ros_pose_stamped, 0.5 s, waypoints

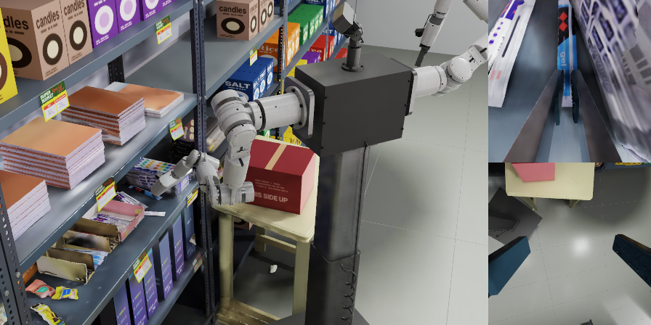R 260 -497 544, 28 2 -96, 61 -78 16, 94. L 561 488 18, 57 31 -76, 49 -87 1, 8. Base. Head 54 46. Camera -1432 1028 1348, 78 -36 -50, -42 -91 0
right_pose: {position: {x: 0.2596, y: -0.4969, z: 0.5437}, orientation: {x: 0.933, y: 0.332, z: 0.135, w: 0.039}}
right_gripper: {position: 0.0940}
left_pose: {position: {x: 0.5609, y: 0.4880, z: 0.0184}, orientation: {x: -0.907, y: -0.236, z: -0.339, w: 0.085}}
left_gripper: {position: 0.0080}
base: {forward: 0.0000, left: 0.0000, turn_left: 0.000}
head: {pan: 0.948, tilt: 0.798}

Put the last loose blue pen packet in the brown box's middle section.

right_pose: {position: {x: 0.2596, y: -0.4970, z: 0.5439}, orientation: {x: 0.933, y: 0.332, z: 0.135, w: 0.039}}
left_pose: {position: {x: 0.5458, y: 0.5089, z: 0.0636}, orientation: {x: -0.913, y: -0.204, z: -0.346, w: 0.064}}
left_gripper: {position: 0.0000}
head: {pan: 0.947, tilt: 0.798}
